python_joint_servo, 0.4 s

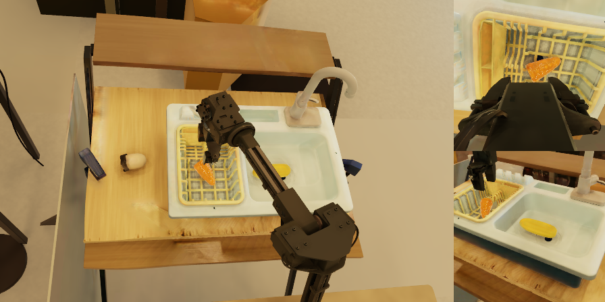R joints 23 21 -11 -1 79 103, 355 146 94, -1 -1 -100, -99 -16 1, 45. Camera -8 249 770, 46 -19 -87, -6 -98 18
arm.servo_j([0.393, 0.370, -0.187, -0.013, 1.388, 1.793])
arm.gripper.move(0.045)

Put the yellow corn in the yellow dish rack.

arm.servo_j([0.221, 0.253, -0.039, -0.012, 1.341, 1.627])
arm.gripper.move(0.046)
